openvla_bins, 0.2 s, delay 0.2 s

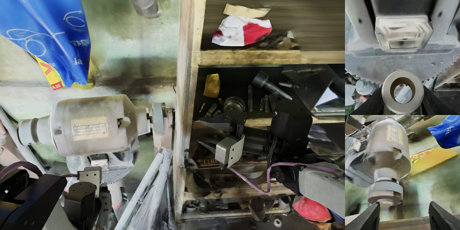R 74 38 574, -94 -17 31, 1 -89 -45, 50. L -220 215 725, -5 -25 97, 100 -5 3, 32. Camera 1585, 3 -57 -82

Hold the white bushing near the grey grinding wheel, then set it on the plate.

128 129 128 124 127 128 141 127 131 136 125 128 128 51
